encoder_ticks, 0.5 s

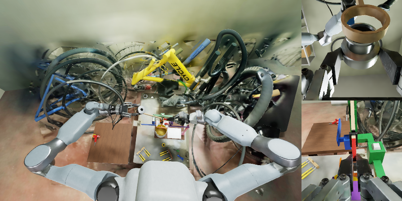R joints -121 -31 63 106 78 16 -41, 411 -57 250, 5 91 -41, 100 -5 2, 6. L joints 136 15 -87 -97 89 20 -67, 417 126 392, 1 -100 2, 100 1 5, 50. Camera 79 34 1187, 46 3 -89, 5 -100 -1
672,1692,2770,3260,2937,2234,1576,6,3590,2219,1053,940,3057,2277,1288,50

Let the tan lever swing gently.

670,1692,2770,3259,2937,2236,1576,0,3587,2221,1051,945,3072,2274,1288,8
